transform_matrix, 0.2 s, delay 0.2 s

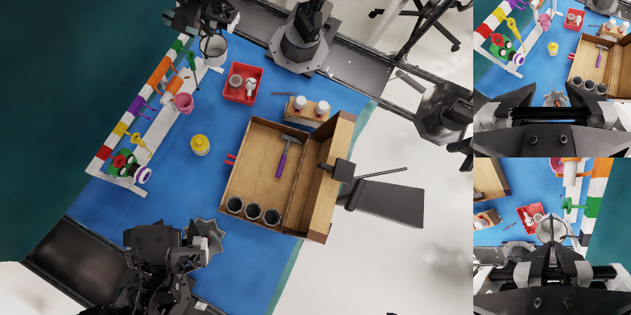R 190 -208 270, 0 0 -100, 100 3 0, 4. L -1 254 282, 35 -61 -71, -86 -51 1, 59. Camera -118 201 891, 12 -22 -97, -87 -49 0
right matrix: -0.033 0.999 0.002 0.190 0.999 0.033 -0.004 -0.208 -0.004 0.002 -1.000 0.270; gripper: 0.004
left matrix: 0.366 -0.861 0.353 -0.001 -0.604 -0.508 -0.613 0.254 0.708 0.011 -0.706 0.282; gripper: 0.059

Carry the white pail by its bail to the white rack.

right matrix: -0.027 1.000 0.002 0.214 1.000 0.027 -0.006 -0.207 -0.006 0.001 -1.000 0.269; gripper: 0.000
left matrix: 0.365 -0.861 0.353 -0.001 -0.605 -0.508 -0.614 0.254 0.708 0.010 -0.706 0.282; gripper: 0.060
